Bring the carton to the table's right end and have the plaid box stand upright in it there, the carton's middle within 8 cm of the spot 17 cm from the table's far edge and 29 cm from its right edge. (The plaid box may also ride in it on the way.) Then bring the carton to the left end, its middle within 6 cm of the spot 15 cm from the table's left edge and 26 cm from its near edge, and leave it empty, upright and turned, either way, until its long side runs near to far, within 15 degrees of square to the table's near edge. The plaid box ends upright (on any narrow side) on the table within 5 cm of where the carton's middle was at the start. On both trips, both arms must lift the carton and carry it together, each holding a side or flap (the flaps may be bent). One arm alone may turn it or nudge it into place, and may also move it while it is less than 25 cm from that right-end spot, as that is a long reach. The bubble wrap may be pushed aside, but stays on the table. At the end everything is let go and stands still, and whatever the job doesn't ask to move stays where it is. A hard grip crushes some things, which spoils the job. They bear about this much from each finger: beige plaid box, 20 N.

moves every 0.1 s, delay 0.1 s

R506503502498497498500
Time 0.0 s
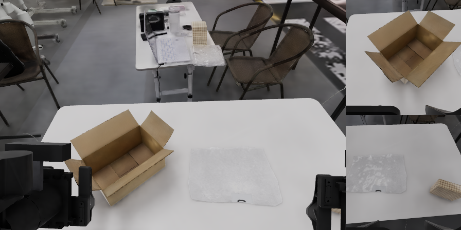C544 R573609291506567574600497494075 L447611299504569572600500495074

R512506504495493497500
R522511508492487494500
R527519510488482493500
R530524511486477493500
R530525513487473494500
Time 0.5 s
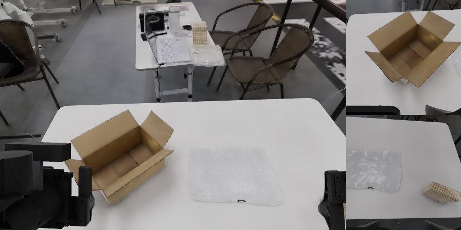C544 R582610294504572569600492503075 L447611299504569572600500495074

R532523515491470496500
R532523516493468497500
R534523516496467499500
R534524518498466501500
R536525519502467502500
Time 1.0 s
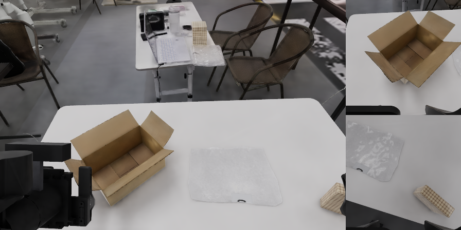C544 R598618299487581557593491534075 L447611300504569572600500495074

R538525521506467504500
R537524520510469505500
R537523522514471505500
R529520519515476505500
R522517517515480504500
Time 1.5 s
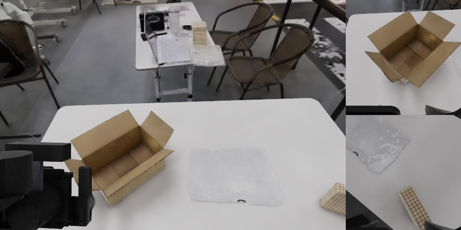C544 R617627306465576554578491562075 L447611300504569572600500495074

R509511511511486504500
R501507507507491503500
R496505503503495503500
R496506501500497503500
R497507500499498503500
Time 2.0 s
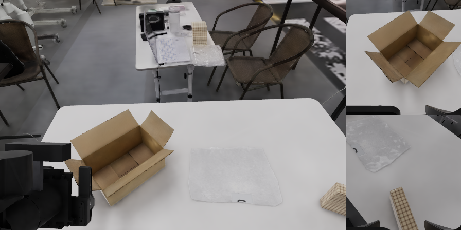C544 R621629309457569558569484571075 L447611300504569572600500495074

R498508500499499503500
R498509499499499503500
R499508498498500502500
R499505498
R500503498
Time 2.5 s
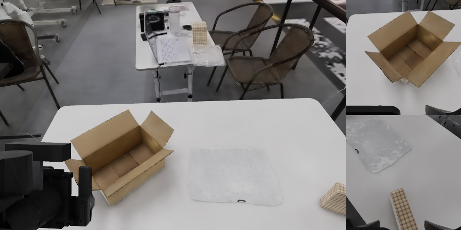C544 R621630310454568557568485572075 L447611300504569572600500495074

R500502498
R500502498
R500502499
R500502499
R500502499
R500502499
R500502499
R500502499
R500502499
R500502499
R499506502
R497510506
R494518510
R492525512
R488530512
R485532512
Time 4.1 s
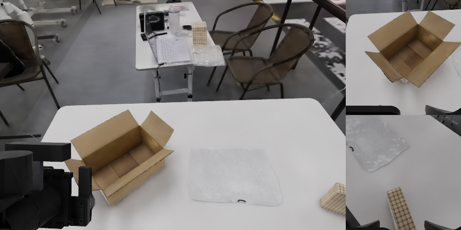C544 R621636312455568558569485571075 L447611300504569572600500495074

R486530509
R488527507
R492517505499500501495
R494509503499500500495
R495502503500499500495
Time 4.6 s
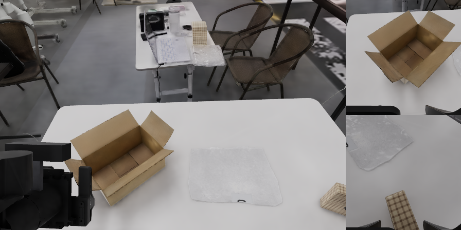C544 R618646315454568557569487571069 L447611300504569572600500495074

R496500503500499499495
R496500503500499499495
R496500504500499499495
R496500503500499499495
R498499502501499499495
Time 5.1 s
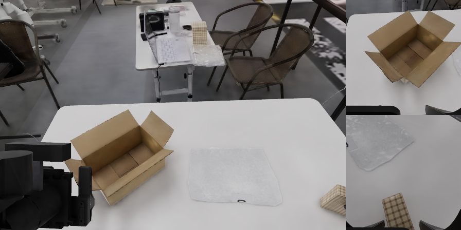C544 R617647315454568557569487571057 L447611300504569572600500495074

R500499501501500500495
R501500500500500500495
R500500499500500500495
R500500500500500500495
R500500500500500500495
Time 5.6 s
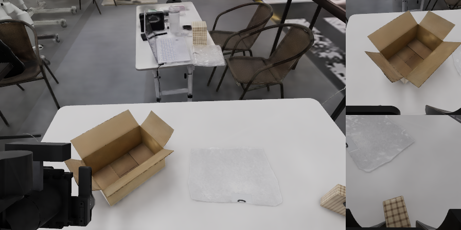C544 R617647316454568557569487571045 L447611300504569572600500495074

R500500500500500500495
R500500500500500500495
R500500500500500500495
R501500500500500500495
R500500500500500500495
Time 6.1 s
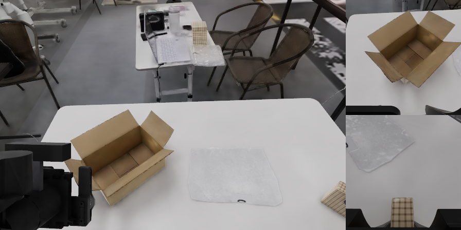C544 R617647316454568557569487571033 L447611300504569572600500495074

R500500500500500500495
R500500500500500500495
hold
hold
hold
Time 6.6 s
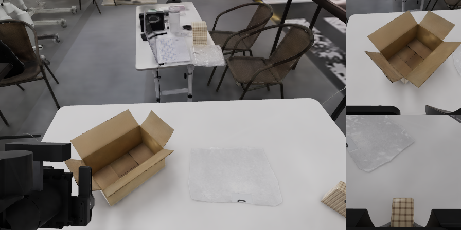C544 R617647316454568557569487571027 L447611300504569572600500495074

R500492500500500500495
R500484500500500500495
R489474494500500500495
R480464492502500499495
R462460488503498498495
R447458484503495498495
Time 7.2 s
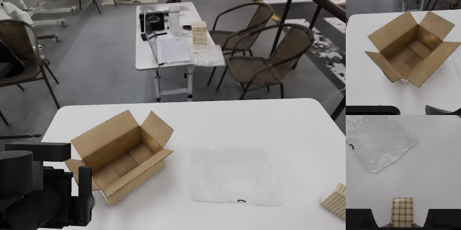C544 R613645313453570554569491572022 L447611300504569572600500495074

R439464487503491499508
R438472491502489500500
R438477493501487500500
R437478493500485501500
R436475493500484501500
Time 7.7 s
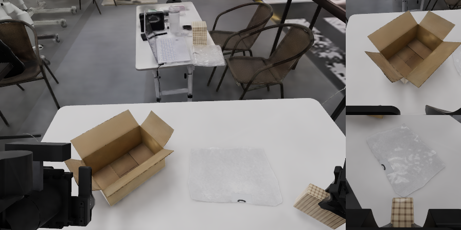C544 R587637309444570545557492582022 L447611300504569572600500495074

R436474494501484500500
R436474496502483500500
R437474497502483500500
R438476500503483500500
R439479503504484500500
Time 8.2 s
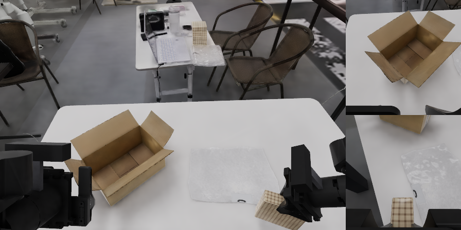C544 R559634305434571524534499594022 L447611300504569572600500495074

R438488502502484500500
R438497500500484500500
R439504500498484500500
R440506500498484500500
R442504502499485500500
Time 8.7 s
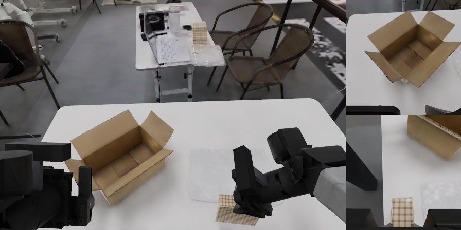C544 R531635304430571506508500600022 L447611300504569572600500495074

R443502502500485500500
R453500502501488500500
R462499503501490501500
R479495504501495501500
R490492506502498501500
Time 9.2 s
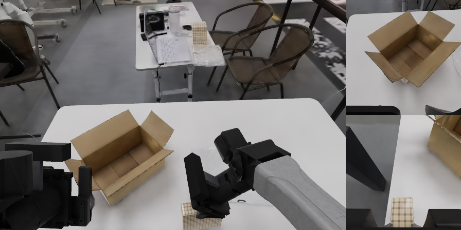C544 R511640303431571489489504599022 L447611300504569572600500495074

R496490505
R497489505503499501500
R497490505
R497490505
R498493504
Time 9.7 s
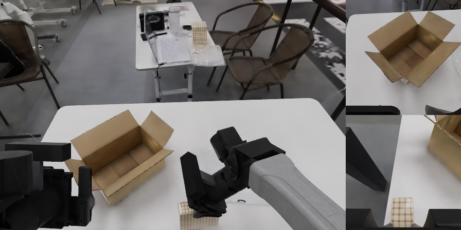C544 R510639303431571489488503599022 L447611300504569572600500495074

R499497501
hold
hold
hold
hold
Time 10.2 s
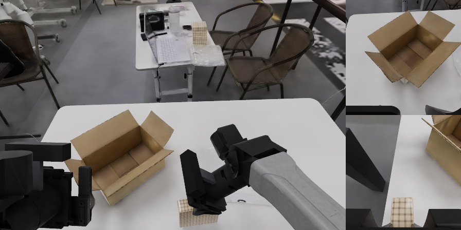C544 R510638304430571490488502599022 L447611300504569572600500495074

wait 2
R500503500
R500507500
R500513500
R500517499
R501521496
R502520494497501499500
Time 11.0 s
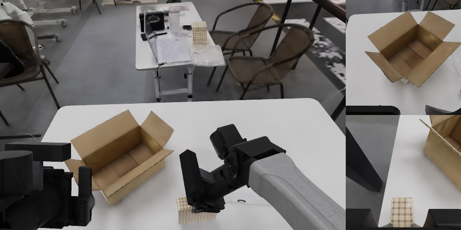C544 R509639306430571492487499599022 L447611300504569572600500495074

R502519494497501499500
R502519494497501499500
R502519494497501499500
R502519494497501499500
R503518493496501499500
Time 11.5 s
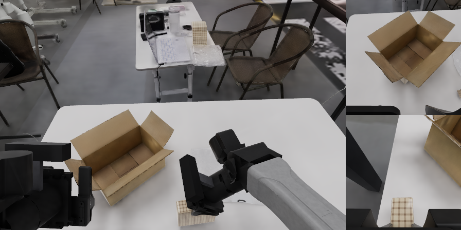C544 R509643306430571492487498599022 L447611300504569572600500495074

R503515493496500499540
R502513494496500499540
R502512494497501499526
R502511494497501499505
R502510494497501499500
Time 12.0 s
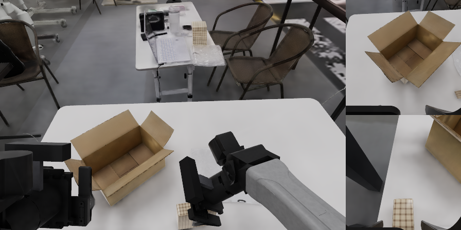C544 R509645305430571491487500599063 L447611300504569572600500495074

R502507495
R501504497
R501502499
hold
hold
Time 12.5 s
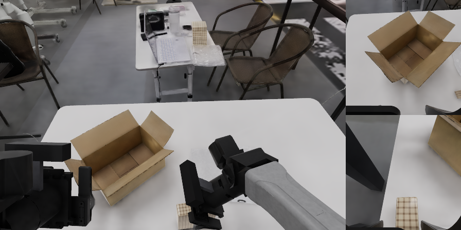C544 R509647304430571490488502599063 L447611300504569572600500495074

hold
R504493501500504499512 L506502500499504500500
R507486501500508497512 L513504501499509501500
R513474502500514495500 L524508502497516501500
R518461504502519493500 L532512503496522501500
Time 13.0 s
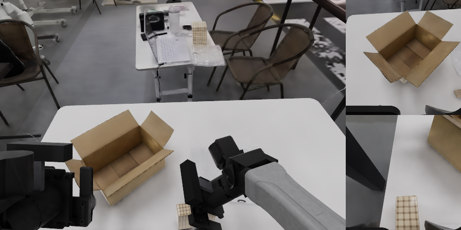C544 R510647303431572491492505600075 L449611299506569572600500492074

R523450505504523493500 L537515504496526501500
R528446504505526493500 L539514505497528501500
R531452501504527493500 L540512505498530501500
R535459499502529493500 L541512505498530501500
R539465498502530494500 L541511505499530500500
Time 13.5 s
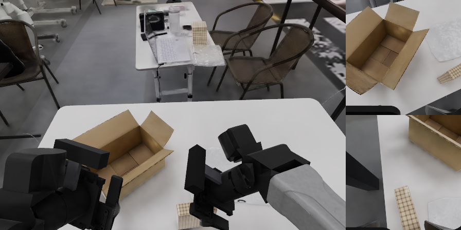C544 R516633303438578509518502598074 L462617300526573563592500462074

R540467498502530495500 L542510505500530499500
R540467496503530496500 L541510505501530499500
R539466496504529497500 L542510504502531498500
R539467495504529497500 L542511504502531498500
R539469495504529498500 L542511504502530497500
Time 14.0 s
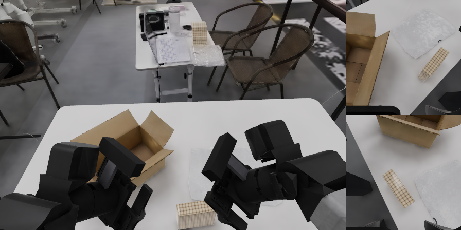C544 R529623301450581530550499586074 L477621301548573549573498432074

R540472494505530499500 L543511504503530496500
R541474493505530499500 L543511503503530495500
R541475492505530500500 L543511503503530495500
R541476493506529500500 L544511503504530494500
R541480492506529501500 L543511502504529493500
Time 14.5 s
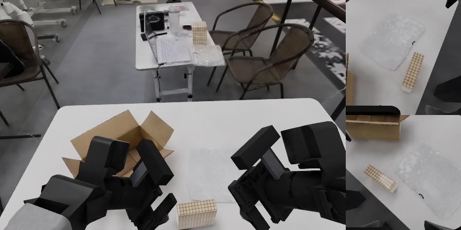C544 R542615299465581548577495564074 L492626303565570530545497411074

R541482491506529501500 L542511501504528492500
R542485490507528502500 L536509501504524493500
R542486490508528503500 L531508501504520494500
R543488489508528503500 L521504501503514495500
R542489489508528503500 L513503500502509497500
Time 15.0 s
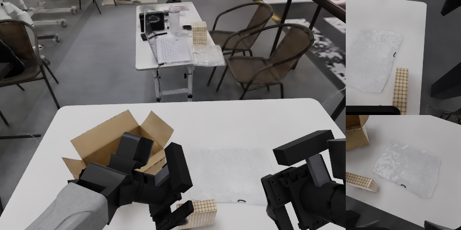C544 R556612296482576563594494534074 L505630303576563512518497402074

R540489489508526504500 L507502500501505498500
R538490489508525504500 L505502500500504499500
R533490490507522503500 L505503501500503499500
R527491491507518503500 L505503501
R518492493505512502500 L503505499
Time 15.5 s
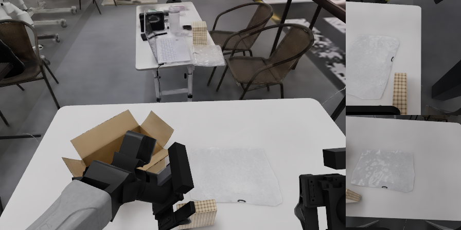C544 R570610293500570572600497504074 L507630303578561510513499401074

R512492494503507501500 L502503499
R507492496503504500500
R506492496503503500500
R506492496503503499500
R506492496502503499500
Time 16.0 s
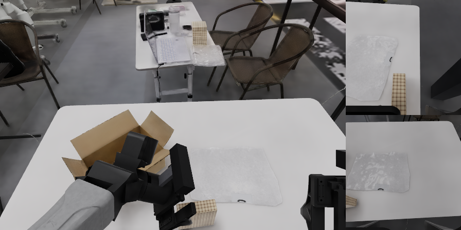C544 R572610292503569573600498497074 L507630303579561508512498401074

R505493497502502499500
R504496499
R502498499
hold
hold
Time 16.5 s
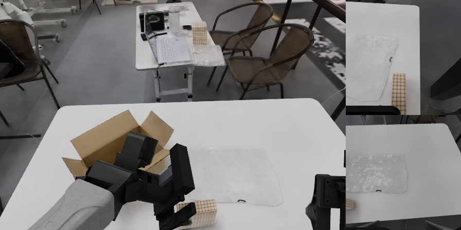C544 R573609292506567574600498495074 L507630303579561508512498401074

hold
L503507504
L506513508
L510522509
L511526507499500501500
L512528503
L511531500497499502500
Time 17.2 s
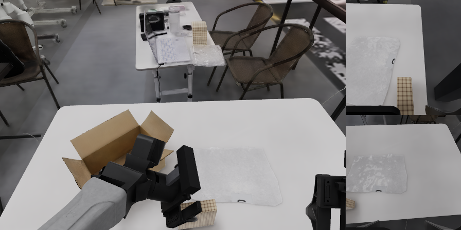C544 R573609292506567574600498495074 L512636307580560508509501400074

L507530497496498502500
L503531494495497503500
L498526492494497503495
L495520492494497504495
L493516492495497503495
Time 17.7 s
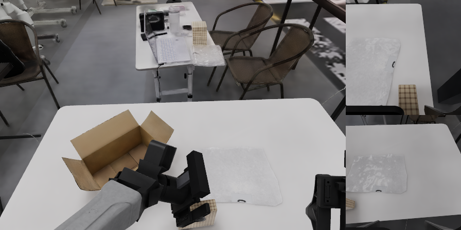C544 R573609292506567574600498495074 L517642309580559508508503400069

L493514493495497503495
L493514493495497503495
L493514493495497503495
L494512494496498503495
L496507497498499502495
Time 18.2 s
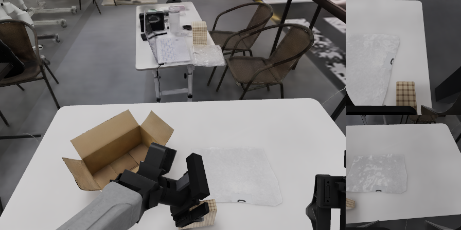C544 R573609292506567574600498495074 L516644308579561508510500400056

L498503499499499501495
L498502498499500500495
L499502499499500500495
L500500500500500500495
L500499500500500500495
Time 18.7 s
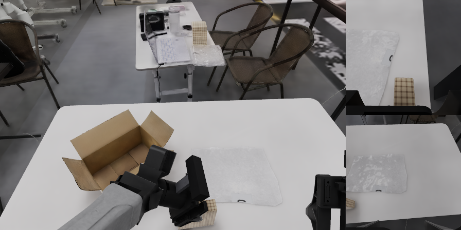C544 R573609292506567574600498495074 L515646307578562507510499401042

L500499500500500500495
L500499500500500500495
L500499500500500500495
L500499501500500500495
L500499501500500500495
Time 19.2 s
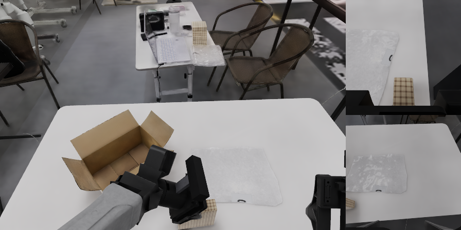C544 R573609292506567574600498495074 L515646307578562507510498401030

hold
L500499501501500499495
L500499501
L501499501
hold
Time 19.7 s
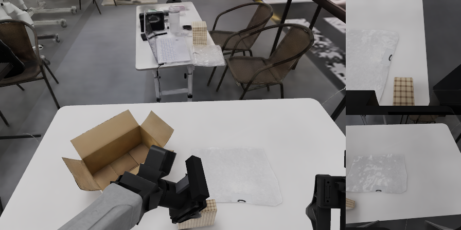C544 R573609292506567574600498495074 L515646307578562507510498401025

hold
hold
L496488502499496501495
L491476505499492503495
L485455511500486504495
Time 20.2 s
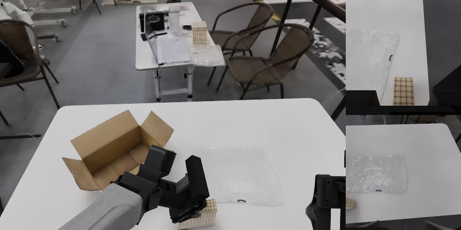C544 R573609292506567574600498495074 L515646306578562507511497401023

L481434519502480505495
L479414528507476503495
L477402533510474502495
L473404531509472502508
L470411530508471502500
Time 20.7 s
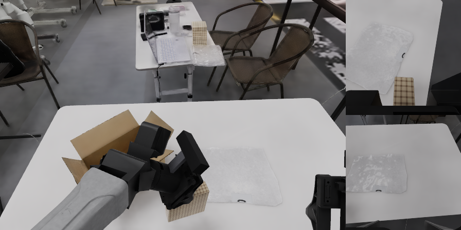C544 R573609292506567574600498495074 L508627310569570520535493406021

L466420531508471502500
L463425532508471501500
L459435536509471499500
L456448539509471499500
L455470541506472499500
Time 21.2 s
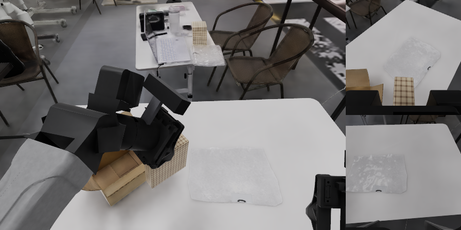C544 R573609292506567574600498495074 L495598322556567549565501424021

L456483542504472499500
L460496542503472499500
L462503543503472498500
L465515543502471498500
L466525543501471498500
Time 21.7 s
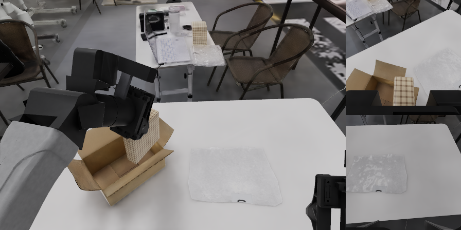C544 R573609292506567574600498495074 L480597339537565567587503450021

L468536541500471498500
L468547538498472498500
L471548529497476498500
L474542523498479498500
L482524512499486499500
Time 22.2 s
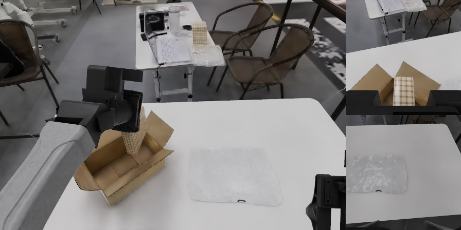C544 R573609292506567574600498495074 L471612356516562577598500480021

L488508506500491500500
L493500502500495500500
L494499502501497500500
L495498502
L495499502
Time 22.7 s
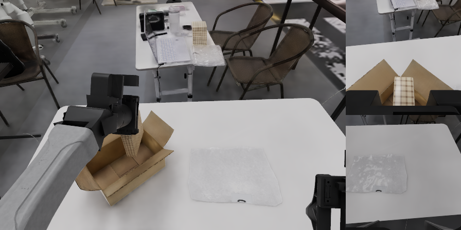C544 R573609292506567574600498495074 L468616358510563577599499488021

L495499500
L496499500
hold
hold
hold
